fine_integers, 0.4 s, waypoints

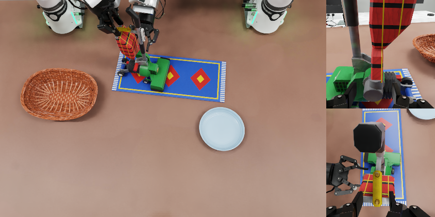R 280 -157 329, 3 34 -94, 99 -11 -1, 46. L 224 -101 116, 90 -18 -39, -21 -98 -1, 59. Camera 844 27 1039, -33 -2 -94, -2 100 -2
27985,-15691,32937,-21498,-19248,-3674,4584,22413,-10057,11565,25228,-2741,16706,5948

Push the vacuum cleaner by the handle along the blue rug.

28267,-15487,33356,-21508,-19234,-3767,4553,22315,-10327,11138,25235,-2817,16619,6008
